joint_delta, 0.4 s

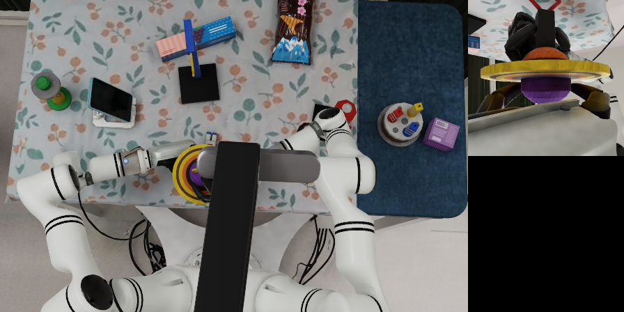R joints 86 -101 -32 -41 -114 106 -37, 279 62 185, 42 78 -46, -87 49 5, 57, tips -3 65 131, -2 140 138, -12 91 82, -30 90 78, -49 95 76. L joints -55 -99 33 -50 99 87 -85, 276 63 112, -70 -71 0, 71 -70 0, 19, tips 15 76 132, 18 120 139, 22 87 83, 39 88 76, 57 95 71. Camera 70 -19 1449, 20 1 -98, 5 -100 0

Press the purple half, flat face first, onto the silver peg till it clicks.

R501501500501499500505461t500500500i500500500 L500500500501500500500481i500499500m500500500
